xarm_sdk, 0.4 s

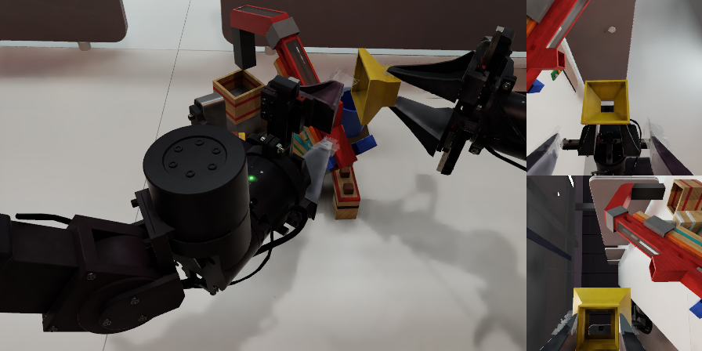R 309 -106 254, 51 86 -1, -1 -1 -100, 31. L 250 -28 256, 82 -57 -1, 0 -1 100, 71. Camera -74 40 533, 68 -2 -74, 0 -100 2
right.set_servo_cartesian([309.2, -105.9, 253.6, -90.7, 0.5, -31.0])
right.set_gripper_position(296)
left.set_servo_cartesian([250.3, -28.3, 255.8, 90.4, -0.2, 55.2])
left.set_gripper_position(686)

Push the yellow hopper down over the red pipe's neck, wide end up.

right.set_servo_cartesian([309.1, -105.8, 253.7, -90.6, 0.5, -30.8])
right.set_gripper_position(0)
left.set_servo_cartesian([281.0, -53.0, 255.0, 90.4, 0.1, 55.0])
left.set_gripper_position(698)
